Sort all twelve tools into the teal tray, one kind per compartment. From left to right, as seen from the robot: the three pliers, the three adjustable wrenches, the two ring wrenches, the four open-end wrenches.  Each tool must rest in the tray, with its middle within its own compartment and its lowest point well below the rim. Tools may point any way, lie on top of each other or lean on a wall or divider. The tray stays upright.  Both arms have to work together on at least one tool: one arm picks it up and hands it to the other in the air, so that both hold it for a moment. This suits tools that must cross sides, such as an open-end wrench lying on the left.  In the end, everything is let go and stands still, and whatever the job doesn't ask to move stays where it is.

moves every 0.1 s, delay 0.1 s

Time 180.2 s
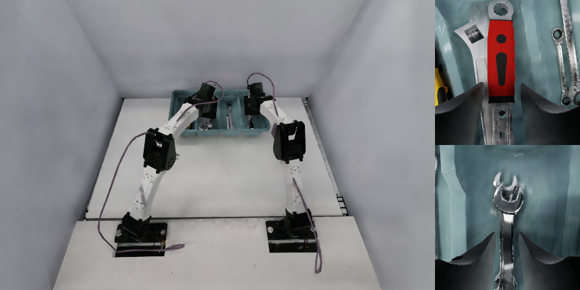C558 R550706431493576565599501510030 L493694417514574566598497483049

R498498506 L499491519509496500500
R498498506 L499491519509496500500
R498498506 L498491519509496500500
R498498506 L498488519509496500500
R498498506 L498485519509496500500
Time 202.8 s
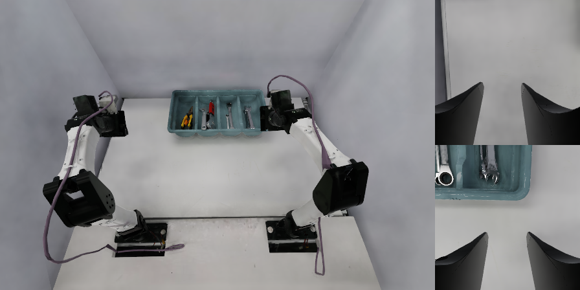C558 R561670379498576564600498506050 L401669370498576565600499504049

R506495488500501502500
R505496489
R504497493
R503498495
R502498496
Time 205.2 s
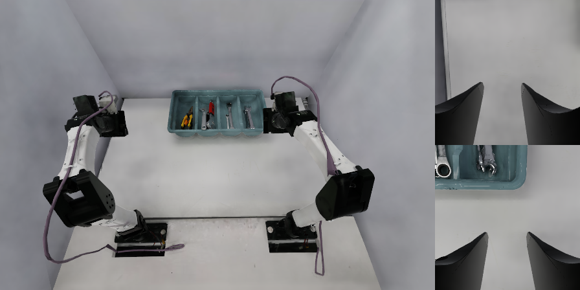C558 R563669375497577564600500505050 L401669370498576565600499504049

R499499503
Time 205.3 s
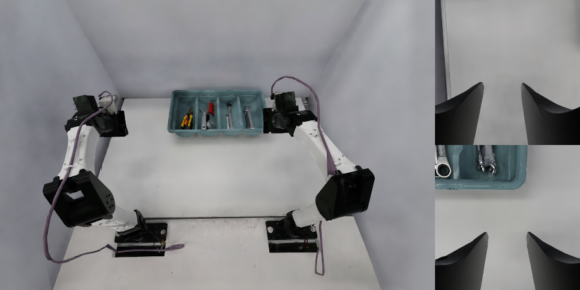C558 R563669375497577564600500505050 L401669370498576565600499504049

done
